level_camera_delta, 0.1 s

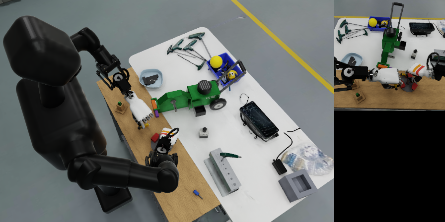R -26 1215 536, -46 86 21, 42 0 91, 23, tips -40 128 184, -44 174 203, -47 126 145, -65 132 133, -87 137 128. L -126 1161 581, -5 87 -50, 60 -37 -70, 10, tips 36 114 196, 39 160 207, 41 119 149, 61 124 139, 84 127 136. Camera 1270, 0 86 50, 100 0 0

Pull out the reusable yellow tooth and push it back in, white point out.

R503497503501482499477i500500500 L496503501500499501490t500500500i500500500r500500500
